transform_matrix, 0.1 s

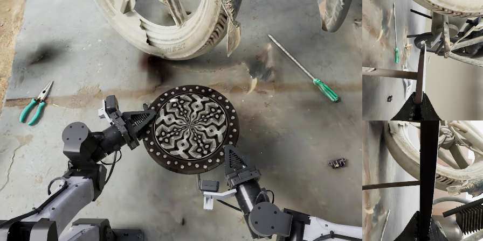R 205 -42 183, 93 36 -3, 3 2 100, 5. L 297 146 175, 60 -79 -6, 8 -2 100, 5. Camera -2 6 854, 38 9 -92, 3 -100 -8
right matrix: -0.357 0.030 0.934 0.205 0.934 0.018 0.357 -0.042 -0.006 0.999 -0.034 0.183; gripper: 0.005
left matrix: 0.793 0.080 0.603 0.297 0.606 -0.020 -0.795 0.146 -0.052 0.997 -0.064 0.175; gripper: 0.005

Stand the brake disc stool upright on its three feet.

right matrix: -0.358 0.007 0.934 0.207 0.934 0.011 0.358 -0.040 -0.008 1.000 -0.011 0.185; gripper: 0.000
left matrix: 0.795 0.021 0.606 0.299 0.606 0.002 -0.796 0.146 -0.018 1.000 -0.011 0.183; gripper: 0.000
